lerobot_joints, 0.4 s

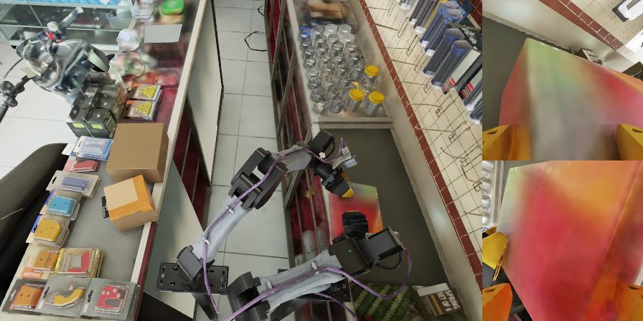R joints -66 21 24 -54 -31 30, 138 -285 114, 69 -29 -67, -72 -19 -66, 66. L joints -43 143 109 -22 71 13, 287 -303 83, -51 -82 -27, -73 24 64, 67. Camera -178 43 926, 55 1 -83, 5 -100 2
{"right_j1.pos": -66.3, "right_j2.pos": 21.3, "right_j3.pos": 23.8, "right_j4.pos": -53.5, "right_j5.pos": -30.8, "right_j6.pos": 30.5, "right_grip.pos": 71, "left_j1.pos": -43.1, "left_j2.pos": 142.6, "left_j3.pos": 108.9, "left_j4.pos": -21.9, "left_j5.pos": 70.8, "left_j6.pos": 12.6, "left_grip.pos": 73}

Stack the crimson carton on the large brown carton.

{"right_j1.pos": -66.1, "right_j2.pos": 21.3, "right_j3.pos": 23.9, "right_j4.pos": -53.6, "right_j5.pos": -30.7, "right_j6.pos": 30.6, "right_grip.pos": 69, "left_j1.pos": -43.3, "left_j2.pos": 142.2, "left_j3.pos": 108.4, "left_j4.pos": -21.4, "left_j5.pos": 70.8, "left_j6.pos": 12.2, "left_grip.pos": 70}
